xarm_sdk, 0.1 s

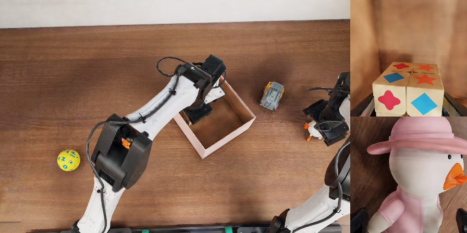R 315 -431 35, 6 -14 -99, -91 -41 1, 83. L 371 -33 70, 12 0 -99, -83 -54 -10, 53. Camera 20 16 901, 37 0 -93, -3 -100 -1
right.set_servo_cartesian([314.7, -430.9, 35.5, 179.7, -8.6, -65.5])
right.set_gripper_position(707)
left.set_servo_cartesian([371.3, -33.3, 70.4, -174.1, -4.0, -57.3])
left.set_gripper_position(449)

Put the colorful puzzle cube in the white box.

right.set_servo_cartesian([314.6, -431.4, 34.4, 179.6, -8.4, -65.7])
right.set_gripper_position(699)
left.set_servo_cartesian([366.4, -28.9, 52.5, -174.9, -1.5, -57.3])
left.set_gripper_position(325)
